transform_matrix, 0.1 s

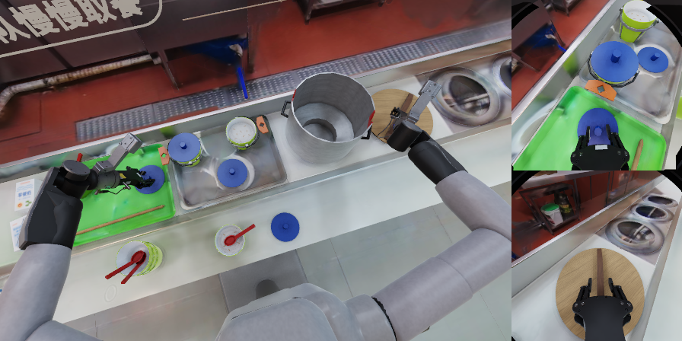R 495 -681 68, 49 -65 -59, -80 -61 0, 40. L 562 288 34, 22 -36 -91, -86 -50 -1, 40. Camera 187 4 845, 32 -11 -94, -31 -95 0
right matrix: 0.354 -0.796 0.490 0.495 -0.466 -0.605 -0.646 -0.681 0.811 0.000 -0.586 0.068; gripper: 0.040
left matrix: 0.454 -0.864 0.220 0.562 -0.784 -0.504 -0.363 0.288 0.424 -0.008 -0.906 0.034; gripper: 0.040

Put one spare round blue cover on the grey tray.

right matrix: 0.353 -0.797 0.490 0.495 -0.467 -0.604 -0.646 -0.681 0.811 -0.001 -0.585 0.068
left matrix: 0.457 -0.863 0.214 0.563 -0.784 -0.505 -0.362 0.287 0.420 -0.002 -0.907 0.029; gripper: 0.000
